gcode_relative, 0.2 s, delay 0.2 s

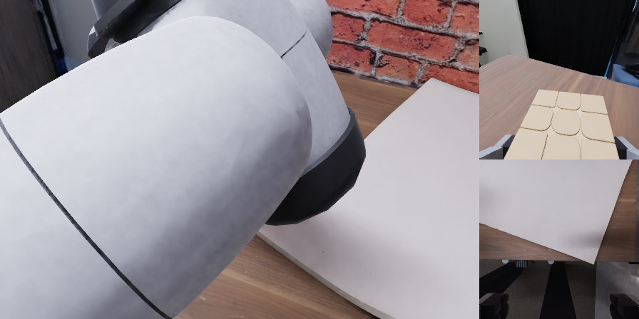R 326 -248 301, -2 -3 -100, 1 -100 3, 78. L 559 562 39, -36 70 -61, 89 45 0, 58. Camera 73 54 546, 69 30 -66, 40 -92 0

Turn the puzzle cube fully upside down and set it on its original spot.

T2 G91 G1 X-0.3 Y0.4 Z0.6 A0.0 B0.0 C0.0 S54.0
